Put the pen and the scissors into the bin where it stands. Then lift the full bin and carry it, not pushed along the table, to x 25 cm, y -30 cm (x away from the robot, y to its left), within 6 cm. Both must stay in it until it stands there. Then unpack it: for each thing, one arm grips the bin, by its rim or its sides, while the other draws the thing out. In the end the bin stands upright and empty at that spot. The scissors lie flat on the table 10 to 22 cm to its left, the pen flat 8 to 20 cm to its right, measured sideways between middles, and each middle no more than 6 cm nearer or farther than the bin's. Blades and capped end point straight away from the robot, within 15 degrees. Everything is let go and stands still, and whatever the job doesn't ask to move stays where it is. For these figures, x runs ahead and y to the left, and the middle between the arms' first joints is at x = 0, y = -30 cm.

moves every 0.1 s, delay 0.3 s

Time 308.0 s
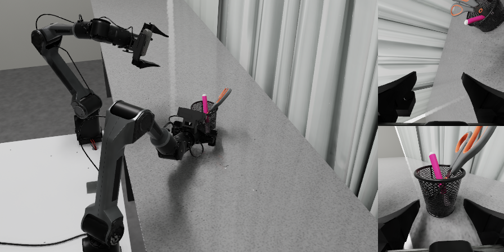C534 R512696543538526589592499461099 L477646583583543534466589471099

R501495507
R500495503
R500496501
R500496501
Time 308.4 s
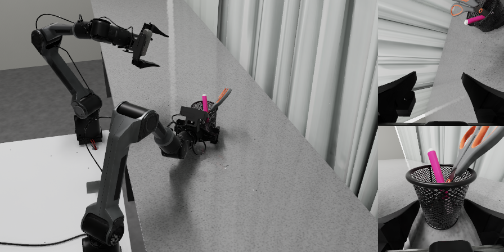C534 R513697547538524589592500461099 L477646583583543534466589471099

R499496501501500499460
R499495500501500499460
R499495500501500499460
R499496500501500499460
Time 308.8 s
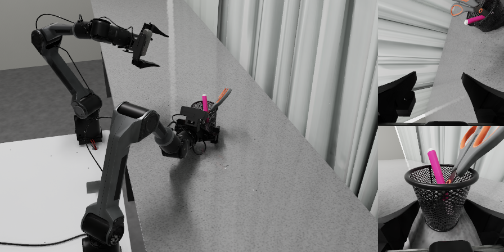C534 R513697547538524589592500461084 L477646583583543534466589471099

R499496500501500499460
R499496500501500499460
R500493500
R500490500
